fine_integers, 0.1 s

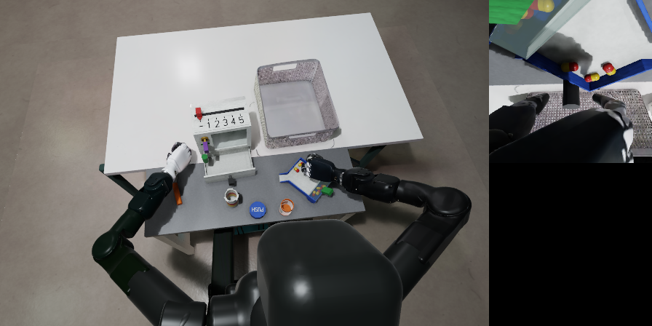R 468 -211 67, 61 0 -79, 1 100 1, 53, tips -15 72 175, -17 143 184, -23 96 122, -42 99 120, -60 102 115. L 575 304 58, 74 38 -55, 45 -89 -1, 59, tips -4 86 171, -7 159 180, 4 105 117, 24 109 118, 42 111 116. Camera 63 58 1043, 40 -1 -91, -8 -100 -2
46788,-21111,6723,92,24801,51,5332,-1523,7222,17504,-1655,14311,18376,-2324,9591,12197,-4245,9933,11962,-6044,10182,11498,57549,30446,5830,-25092,-5876,-13490,5940,-415,8591,17068,-689,15943,17992,441,10505,11693,2402,10916,11769,4192,11139,11619

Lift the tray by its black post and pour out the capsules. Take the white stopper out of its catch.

46868,-21349,6772,132,24821,-23,5144,-1523,7210,17505,-1655,14320,18377,-2324,9592,12197,-4244,9933,11962,-6044,10182,11498,57926,30401,5666,-25101,-5941,-13529,6565,-416,8671,17061,-689,15938,17992,441,10506,11693,2402,10916,11769,4192,11139,11618
